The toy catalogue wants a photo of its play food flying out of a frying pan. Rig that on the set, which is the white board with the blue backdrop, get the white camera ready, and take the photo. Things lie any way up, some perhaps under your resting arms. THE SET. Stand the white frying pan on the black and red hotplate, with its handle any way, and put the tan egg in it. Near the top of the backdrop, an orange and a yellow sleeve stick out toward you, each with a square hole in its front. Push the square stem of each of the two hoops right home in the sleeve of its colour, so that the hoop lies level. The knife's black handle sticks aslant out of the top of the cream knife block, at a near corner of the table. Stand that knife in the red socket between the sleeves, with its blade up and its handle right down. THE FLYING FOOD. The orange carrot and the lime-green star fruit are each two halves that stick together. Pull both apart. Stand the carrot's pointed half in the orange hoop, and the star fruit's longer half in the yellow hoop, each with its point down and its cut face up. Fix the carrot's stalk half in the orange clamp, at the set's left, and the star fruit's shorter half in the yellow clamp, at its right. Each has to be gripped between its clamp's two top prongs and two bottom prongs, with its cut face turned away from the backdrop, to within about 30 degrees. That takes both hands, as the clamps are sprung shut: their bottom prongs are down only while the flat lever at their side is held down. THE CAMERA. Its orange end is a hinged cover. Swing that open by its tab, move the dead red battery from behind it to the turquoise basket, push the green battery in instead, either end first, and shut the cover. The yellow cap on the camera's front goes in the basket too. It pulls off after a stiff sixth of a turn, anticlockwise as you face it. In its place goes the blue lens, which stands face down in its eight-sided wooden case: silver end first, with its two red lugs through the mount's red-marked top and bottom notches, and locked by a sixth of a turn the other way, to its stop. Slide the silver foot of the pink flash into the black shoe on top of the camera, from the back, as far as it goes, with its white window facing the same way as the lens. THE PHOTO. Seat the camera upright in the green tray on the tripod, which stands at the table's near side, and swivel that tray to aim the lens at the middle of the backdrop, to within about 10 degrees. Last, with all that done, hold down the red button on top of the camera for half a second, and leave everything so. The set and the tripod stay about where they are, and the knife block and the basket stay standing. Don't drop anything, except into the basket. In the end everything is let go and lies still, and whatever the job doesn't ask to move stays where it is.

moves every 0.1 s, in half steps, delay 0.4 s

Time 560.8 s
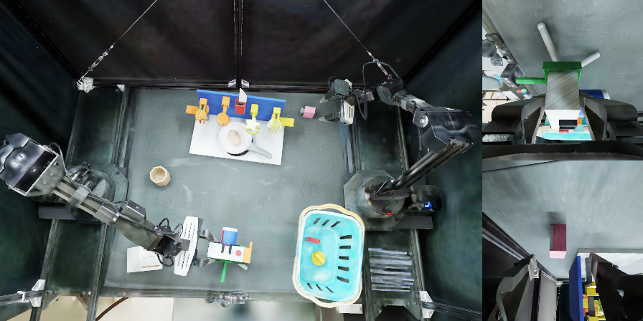C573 R576746368430571509489501401060 L486731249557582491483500401040

R484532504496502501500 L499524519501492506490
R478532503 L499524519501494506490
R474532503 L499526519502494508490
R473534501 L499526519504494507490
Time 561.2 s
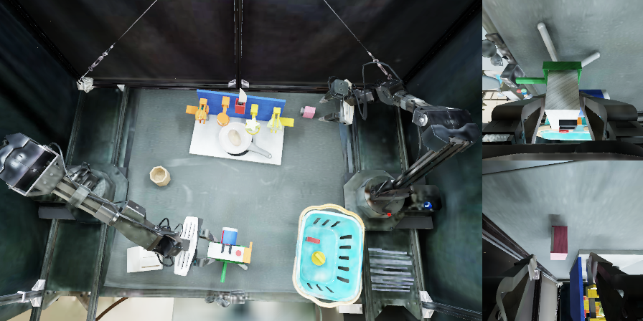C573 R576747369430571510488501401060 L486731249557582490483500401040

R474532503 L499526519502494508490
R476530502 L499524519501494506490
R478526503 L499526519502492508490
R484520502 L499526519502494508490
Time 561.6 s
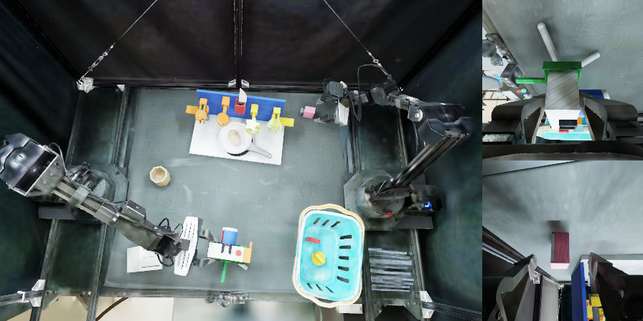C573 R572752370430571509487500401060 L486731249557582491483500401040

R490516502 L499526519504494507490
R494512500 L499526519502492508490
R496510499 L499526519502494508490
R496508499 L499526519502494508490
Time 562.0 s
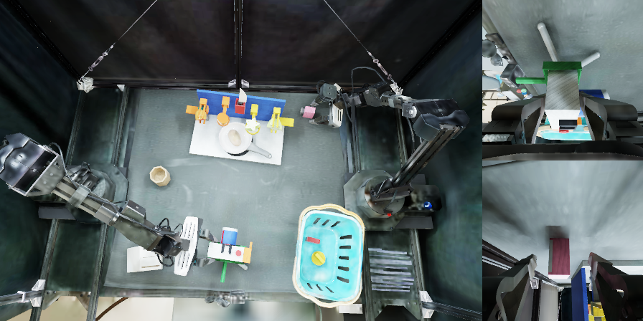C573 R569755370430571509487500401060 L486731249557582491483500401040

R498508499 L499526519502492508490
R496508499 L499524519501494506490
R498508500 L499526519502492508490
R496508499 L499524519501492506490
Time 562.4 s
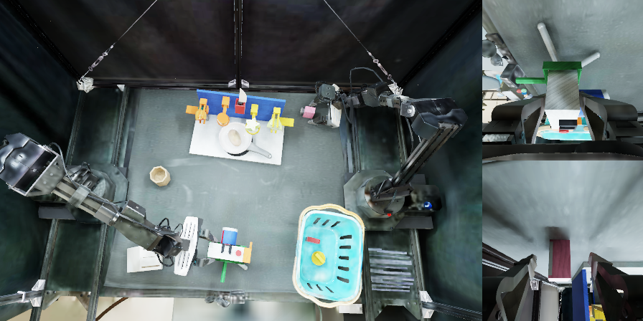C573 R568756370430571509487500401060 L486731249557582490483500401040

R498508499 L499524519501492506490
R498508499 L499526519502494508490
R500508498 L498524517502494508490
R498506499 L499526519501494506490
R498506499 L499526519502494508490
R498504499 L499526519502494508490
R500504498 L499526519502492508490
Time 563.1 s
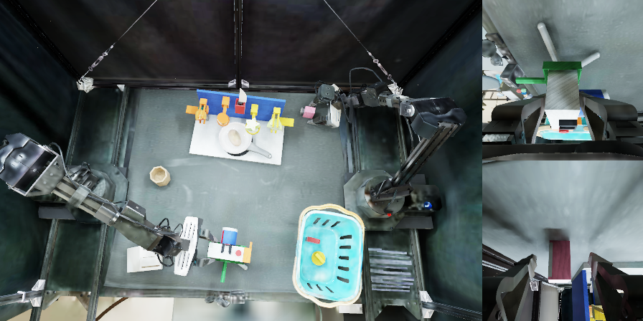C573 R568756370430571509487500401060 L486731249557582491483500401040

R500504500 L499526519502492508490
R500506498 L499526519502492508490
R498504499 L499524519501494506490
R500506498 L499526519502494508490
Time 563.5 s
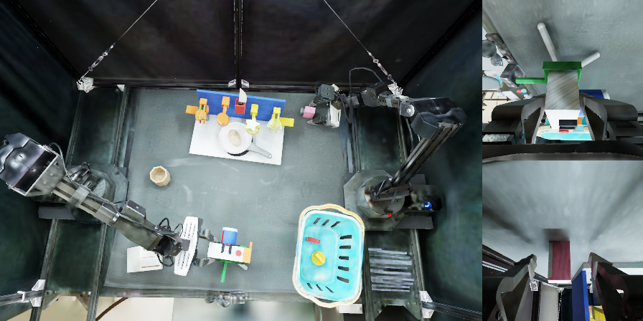C573 R568756370430571509487500401060 L486731249557582490483500401040

R500506498 L499526519502492508490
R500504498 L499526519502492508490
R500506498 L499526519502494508490
R500506498 L499524519501494506490
R500504500 L499526519502492508490
R500506498 L499526519502494508490
R500506498 L499524519501494506490
R500504500498500500460 L499524519501492506490
R500504498498500500460 L499526519504492507490
R500506498498500500460 L499526519502494508490
R500504498500500500472 L499526519502494508490
R500504498498500500476 L499526519502494508490
R500504498498500500476 L499526519502494508490
R500506498498500500476 L499526519502492508490
